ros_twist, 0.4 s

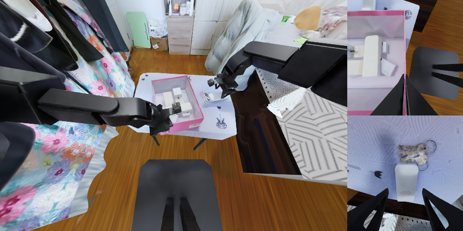R 615 -247 48, 0 0 -100, 97 23 0, 73. L 386 37 95, 11 -55 -82, -98 -19 -1, 2. Base. Camera 220 24 472, 49 0 -87, 0 -100 0

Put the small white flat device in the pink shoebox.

right_twist: {linear: {x: -0.006, y: -0.001, z: -0.016}, angular: {x: 0.01, y: 0.03, z: 0.00}}
right_gripper: {position: 0.073}
left_twist: {linear: {x: 0.000, y: 0.000, z: 0.000}, angular: {x: 0.00, y: 0.00, z: 0.00}}
left_gripper: {position: 0.000}
cmd_vel: {linear: {x: 0.000, y: 0.000}, angular: {z: 0.000}}
